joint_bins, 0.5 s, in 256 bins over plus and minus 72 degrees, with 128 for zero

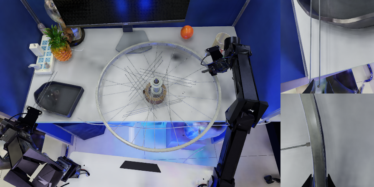R joints -3 136 129 -66 -9 -27, 531 -302 71, 26 13 -96, 44 -90 0, 13. L joints 64 69 29 -7 23 77, 190 550 56, 59 38 -71, -17 -80 -57, 11. Camera 12 -14 886, 40 7 -91, 11 -99 -2

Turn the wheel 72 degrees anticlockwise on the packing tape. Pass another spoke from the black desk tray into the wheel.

128 128 128 128 128 128 0 122 137 128 138 124 123 31
